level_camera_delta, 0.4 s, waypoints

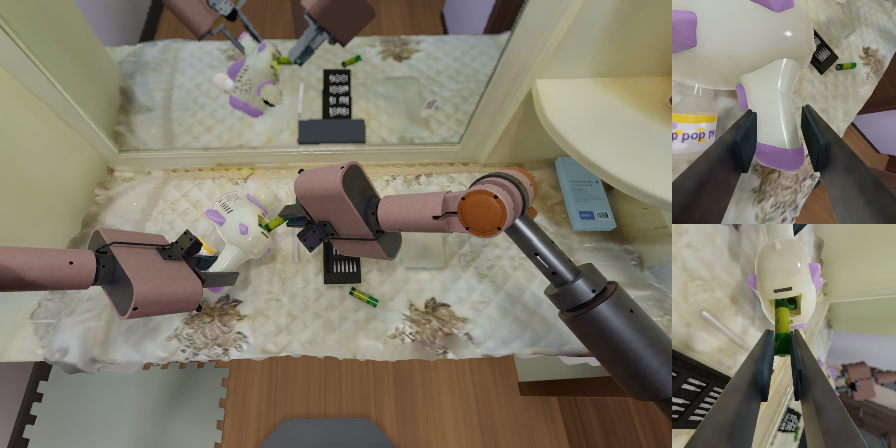R -73 483 244, -73 61 29, -49 -78 39, 13. L -178 513 167, 57 79 24, 68 -29 -67, 33. Camera 591, -1 90 43, 100 1 0

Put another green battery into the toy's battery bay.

R493503498499500500487 L500500500500500500489
